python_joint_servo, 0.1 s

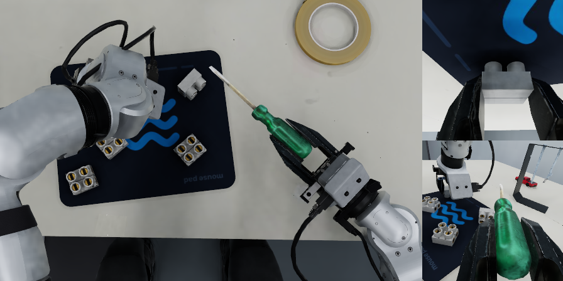R joints 15 -49 8 -21 32 -19 25, 236 -115 116, 69 72 -5, 72 -68 16, 23. L joints -105 31 -122 8 -32 55 -49, 309 158 21, 8 42 -90, -98 18 0, 36. Camera 143 4 728, 14 -4 -99, -1 -100 4
right.servo_j([0.259, -0.862, 0.140, -0.372, 0.555, -0.335, 0.434])
right.gripper.move(0.023)
left.servo_j([-1.840, 0.545, -2.128, 0.135, -0.563, 0.959, -0.862])
left.gripper.move(0.036)

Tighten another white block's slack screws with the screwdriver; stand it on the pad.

right.gripper.move(0.000)
left.servo_j([-1.897, 0.676, -2.077, 0.043, -0.595, 0.918, -0.851])
left.gripper.move(0.000)
